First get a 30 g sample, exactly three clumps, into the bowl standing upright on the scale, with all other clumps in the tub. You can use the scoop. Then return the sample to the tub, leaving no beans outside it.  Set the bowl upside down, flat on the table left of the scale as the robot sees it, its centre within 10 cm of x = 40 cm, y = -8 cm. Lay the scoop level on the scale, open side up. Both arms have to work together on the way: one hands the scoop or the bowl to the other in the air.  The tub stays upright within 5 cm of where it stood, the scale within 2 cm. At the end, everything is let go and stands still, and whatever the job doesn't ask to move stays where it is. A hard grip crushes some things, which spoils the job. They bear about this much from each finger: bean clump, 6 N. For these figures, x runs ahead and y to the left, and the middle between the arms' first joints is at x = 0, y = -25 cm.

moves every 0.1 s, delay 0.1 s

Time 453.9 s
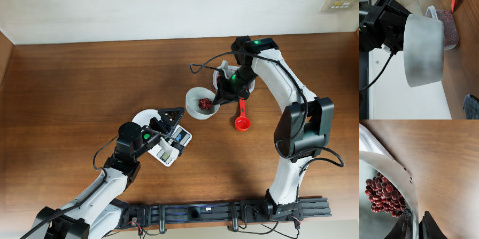C567 R526687344453587484588548501004 L500676328573515566485599494095

R495480505505500505496 L504506505498498499500
R495480505505500505496 L504505505
R495480506505500505496 L503504505499498499500
R495480506505500505496 L503504506499498498500
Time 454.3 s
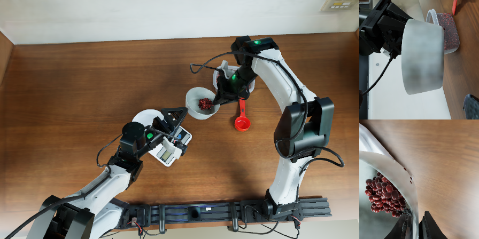C567 R526687344453587484588548501004 L502678329574514565486599495095

R495480506506500505496 L504504506498498498500
R495480506506500505496 L504506505497498499500
R495480506505500505496 L504505506498497498500
R495480505505500505496 L504504507499497498500
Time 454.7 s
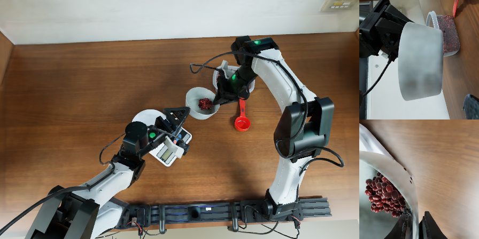C567 R526687344453587484588548501004 L504678329575513565487599495095

R495480506506500505496 L503505506498497499500
R495480506506500505496 L503506506498498499500
R495480505505500505496 L504504506499498498500
R495480505505500505496 L504505506498498499500
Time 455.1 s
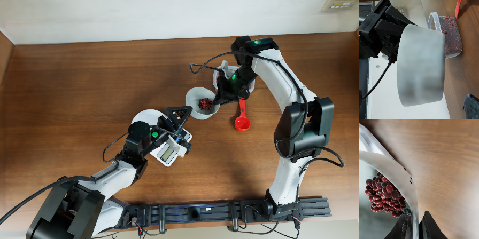C567 R526687344453587484588548501004 L506679330575511565489599495095

R495480505505500505496 L504505506498498499500
R495480506505500505496 L504503507498497499500
R495480506506500505496 L503504507498497499500
R495480506506500505496 L503504507498497499500
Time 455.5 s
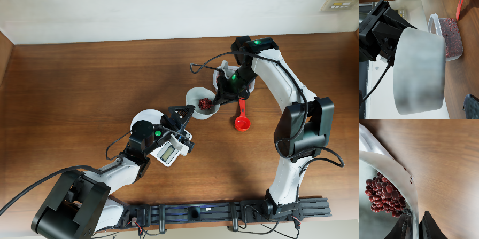C567 R526687344453587484588548501004 L508680331576511564490599495095

R495480505505500505496 L503504508499497499500
R495480505505500505496 L503504507498497500500
R495480505505500505496 L503504508498497500500
R495480506505500505496 L503503509498497500500
